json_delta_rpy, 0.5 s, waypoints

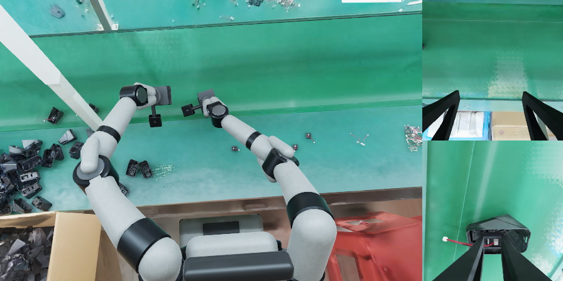R 607 43 23, 45 13 -88, 84 27 47, 19. L 587 229 140, 47 1 -88, -3 100 0, 75. Camera 39 36 1120, 34 0 -94, -5 -100 -1

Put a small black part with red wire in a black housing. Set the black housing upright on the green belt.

{"right": {"position": {"x": 0.2, "y": 0.9, "z": 0.3}, "rotation": {"roll": 0.1, "pitch": -0.1, "yaw": 0.0}, "grip": 0.37}, "left": {"position": {"x": -0.1, "y": -0.2, "z": -0.1}, "rotation": {"roll": 0.0, "pitch": 0.0, "yaw": -0.1}, "grip": 0.84}}
